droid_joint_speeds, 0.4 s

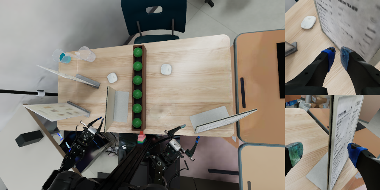R joints -50 -5 1 119 -7 -41 8, 168 -283 220, 72 -68 -13, -62 -71 33, 66. L joints 49 -51 -2 102 -8 -9 -17, 200 208 129, 75 -43 -50, -62 -71 -33, 9. Camera 298 -203 850, 5 22 -97, 0 -97 -22

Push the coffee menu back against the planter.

[0.00, 0.00, 0.00, 0.00, 0.00, 0.00, 0.00, 0.27, -0.89, -0.10, 0.46, -0.39, 0.00, -0.56, 0.29, 0.91]
